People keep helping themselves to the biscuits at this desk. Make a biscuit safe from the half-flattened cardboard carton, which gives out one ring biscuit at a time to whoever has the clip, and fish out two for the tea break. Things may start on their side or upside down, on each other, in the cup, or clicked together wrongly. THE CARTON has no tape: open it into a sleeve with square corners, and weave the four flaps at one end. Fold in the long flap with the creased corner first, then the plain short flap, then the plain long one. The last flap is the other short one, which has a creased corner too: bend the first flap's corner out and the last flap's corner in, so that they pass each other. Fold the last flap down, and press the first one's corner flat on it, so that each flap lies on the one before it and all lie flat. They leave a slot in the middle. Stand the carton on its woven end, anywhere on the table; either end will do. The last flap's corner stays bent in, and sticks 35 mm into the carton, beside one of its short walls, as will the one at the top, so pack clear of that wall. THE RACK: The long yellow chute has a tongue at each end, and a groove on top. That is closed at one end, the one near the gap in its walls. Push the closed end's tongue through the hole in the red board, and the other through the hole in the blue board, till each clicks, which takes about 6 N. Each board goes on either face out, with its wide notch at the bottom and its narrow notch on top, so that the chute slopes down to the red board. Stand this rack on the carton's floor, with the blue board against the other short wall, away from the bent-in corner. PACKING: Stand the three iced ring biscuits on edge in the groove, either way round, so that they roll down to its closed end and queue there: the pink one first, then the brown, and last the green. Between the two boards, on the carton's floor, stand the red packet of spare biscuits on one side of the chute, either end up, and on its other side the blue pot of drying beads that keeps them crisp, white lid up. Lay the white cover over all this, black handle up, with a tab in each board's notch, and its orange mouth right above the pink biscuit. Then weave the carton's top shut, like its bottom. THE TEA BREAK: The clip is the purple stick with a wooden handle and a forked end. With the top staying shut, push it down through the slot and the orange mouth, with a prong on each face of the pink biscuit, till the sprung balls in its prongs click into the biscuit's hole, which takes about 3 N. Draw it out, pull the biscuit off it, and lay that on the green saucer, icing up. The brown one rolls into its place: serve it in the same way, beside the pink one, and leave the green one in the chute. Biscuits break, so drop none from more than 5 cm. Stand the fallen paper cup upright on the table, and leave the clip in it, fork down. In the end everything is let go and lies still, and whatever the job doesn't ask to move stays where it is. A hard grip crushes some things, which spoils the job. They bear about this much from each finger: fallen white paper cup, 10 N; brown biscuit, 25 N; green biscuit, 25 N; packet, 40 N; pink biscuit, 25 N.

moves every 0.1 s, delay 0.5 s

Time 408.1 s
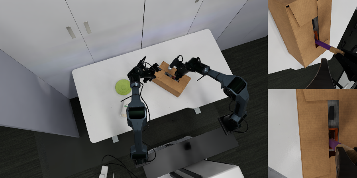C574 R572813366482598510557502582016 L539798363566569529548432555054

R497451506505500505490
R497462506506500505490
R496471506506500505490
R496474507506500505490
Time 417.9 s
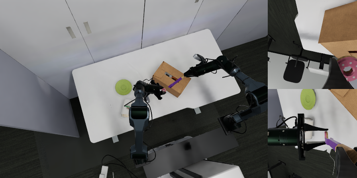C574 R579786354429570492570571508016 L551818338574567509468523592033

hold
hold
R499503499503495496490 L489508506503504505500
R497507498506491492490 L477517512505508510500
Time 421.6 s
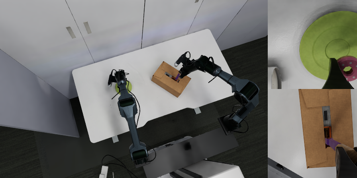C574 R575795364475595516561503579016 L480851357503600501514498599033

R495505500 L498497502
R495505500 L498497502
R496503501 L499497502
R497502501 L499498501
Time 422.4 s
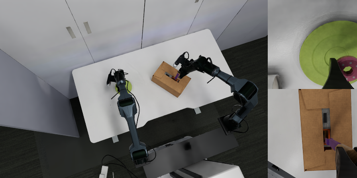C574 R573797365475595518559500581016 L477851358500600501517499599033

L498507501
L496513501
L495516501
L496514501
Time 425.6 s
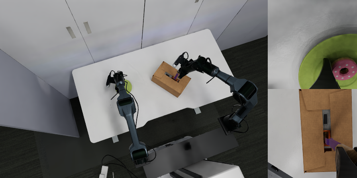C574 R573797365475595518558500581016 L474858358499600501517499598052

L496484533517514514500
L502481535518516512500
L507479535518517511500
L513478534518518510500
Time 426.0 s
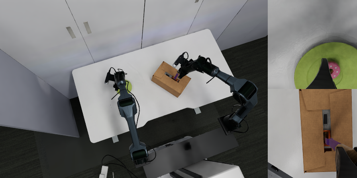C574 R573797365475595518558500581016 L470852363485598514526491596053

L518477533518518508500
L525477531517520506500
L529476530516521505500
L535476526516521504500
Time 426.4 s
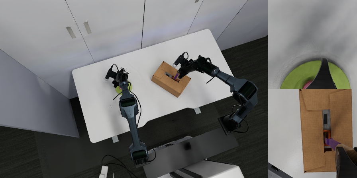C574 R573797365475595518558500581016 L468848373475591534543479588053

L539476523515522503500
L544478519514523501500
L546478516513523500500
L535483511510517500500
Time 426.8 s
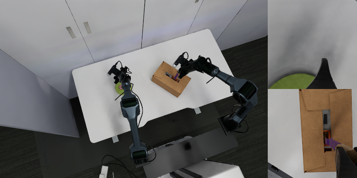C574 R573797365475595518558500581016 L473844381477582552560470574053

L536484507509516499500
L539484504508517498500
L534485504507515498500
L538485501507517498500
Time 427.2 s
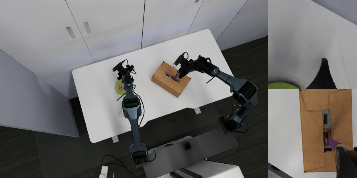C574 R573797365475595518558500581016 L486837388491571569577461550053

L542485498507518497500
L538486497506516497500
L541486494506517496500
L542486491506517495500
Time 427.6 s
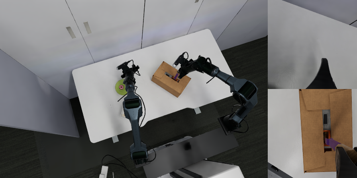C574 R573797365475595518558500581016 L497834389505566575584457533053

L539487491505516495500
L540487488504517495500
L541486485504517495500
L539487485503516495500
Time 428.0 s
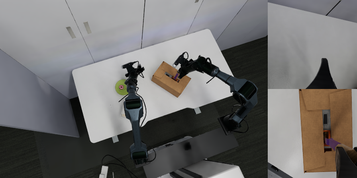C574 R573797365475595518558500581016 L507831388519562576587453517053

L539488482503517494500
L540488479502517494500
L537488479502516494500
L537488476501517494500
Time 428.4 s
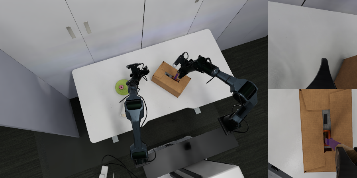C574 R573797365475595518558500581016 L518829384535558574585448500053

L536488473501517493500
L533489473501516493500
L533488471500516493500
L532488470500516493500
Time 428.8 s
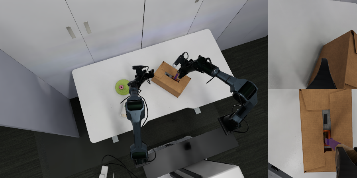C574 R573797365475595518558500581016 L531826376553553566580442482053

L529488471499516494500
L521491479500511495500
L517491482500509496500
L515492484500508496500
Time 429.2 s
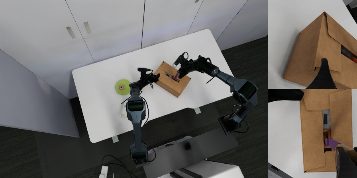C574 R573797365475595518558500581016 L540824369566550556572437471053

L514492484500508497500
L513492486500507497500
L511493488500506497500
L510494491500505497500
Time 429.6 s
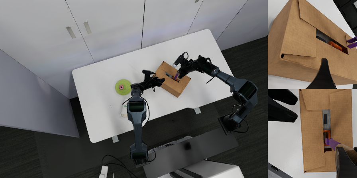C574 R573797365475595518558500581016 L548822360576547545563432462053

L509494492500505497500
L509494492500504498500
L509494492500504498500
L508495493500504498500
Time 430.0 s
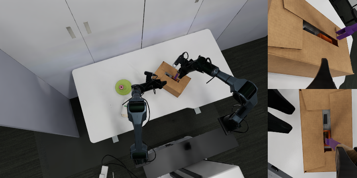C574 R573797365475595518558500581016 L551821355581545538558430458053

L507495496501503498500
L505496498
L504496500
L504496500
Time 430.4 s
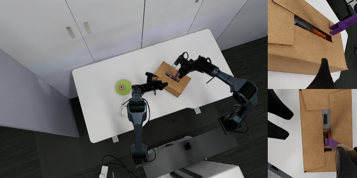C574 R573797365475595518558500581016 L553820352583544534555429457053

L504496500
L504497500
L503497500
L502497501
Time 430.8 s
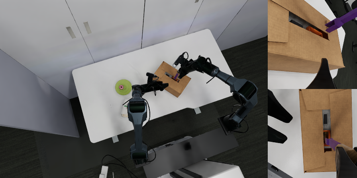C574 R573797365475595518558500581016 L554820351584543532554428456053

L501498501
L500498502
L500499502
hold
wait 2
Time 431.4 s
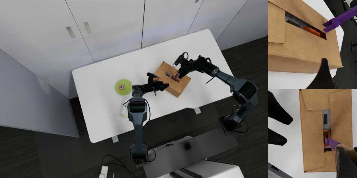C574 R573797365475595518558500581016 L555819351585543532553428455053

R502503501
R503506502
R504508502
R503510501
R503511501
R503510501
R503510500
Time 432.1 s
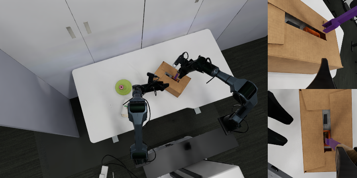C574 R573797365475595518558500582016 L555819351585542532553428455053

R503508500
R503505500
R503504500
R502503500
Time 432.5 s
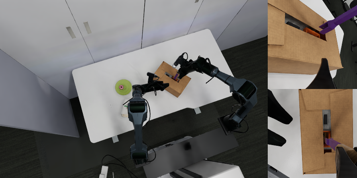C574 R573799365475595518557500582016 L555819351585542532553428455053

R502503500
R503503500
R503503500
R502501501
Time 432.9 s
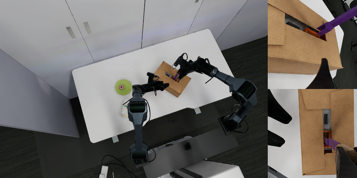C574 R573801365475595518557499582016 L555819351585542532553428455053

hold
hold
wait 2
R497500499
R495501498
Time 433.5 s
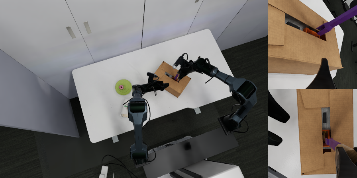C574 R574802366475595518557499582016 L555819351585542532553428455053

R496501498
R496499499
R497498499
R497498499
R497498500
R497498499
R497498500
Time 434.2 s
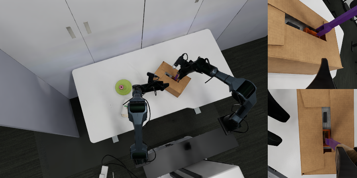C574 R574802365476595518558500582016 L555819351585542532553428455053

R498499500
hold
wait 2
R501500501
R502500503501500501490
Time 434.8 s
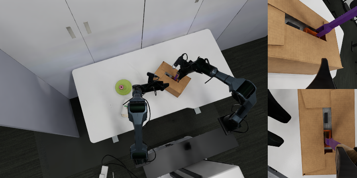C574 R573802365475595518558500582016 L555819351585542532553428455053

R502501503
R502501502
R503501500
R504502499
R504502499
R503501500
R502499501
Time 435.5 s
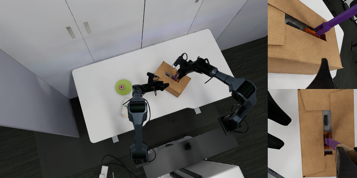C574 R572802366474595519558500582016 L555819351585542532553428455053

hold
hold
hold
hold
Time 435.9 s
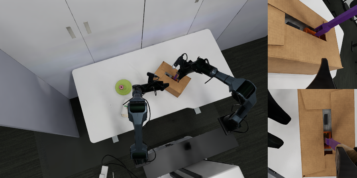C574 R573802365475595518558500582016 L555819351585542532553428455053

R499498498
R499498496
R499498496
R499499497
R499500498
R499501498
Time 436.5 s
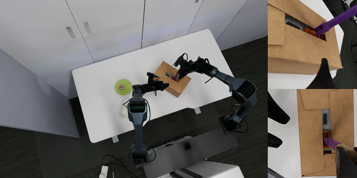C574 R573802366474595519558500582016 L555819351585542532553428455053

R499500498
hold
hold
hold
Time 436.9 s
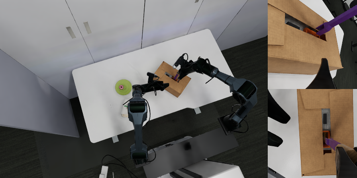C574 R574802365474595519558500582016 L555819351585542532553428455053

hold
hold
hold
R502501501
R503501503
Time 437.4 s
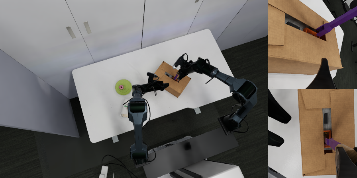C574 R573802365474595519558500582016 L555819351585542532553428455053

R503501503
R502501502
R502501502
R502501502
R502501502
R502501502
R502501502
R501501502
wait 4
R499502499
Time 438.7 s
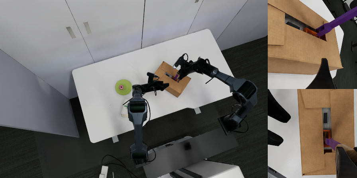C574 R574802365474595519558500582016 L555819351585542532553428455053

R499503499
R498505498
R498506498
R498507497
R498508497
R499508497
R499506498
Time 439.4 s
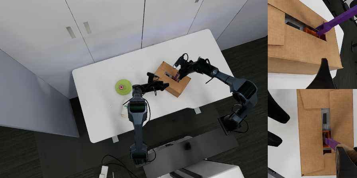C574 R574802366474595519558499582016 L555819351585542532553428455053

R499505498
R499504498
R499504498
R499504498
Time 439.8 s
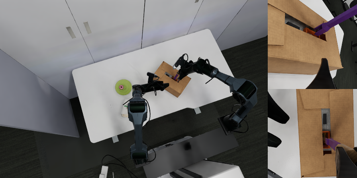C574 R574803366474595519558499582016 L555819351585542532553428455053

R499503498
R499502498
hold
hold
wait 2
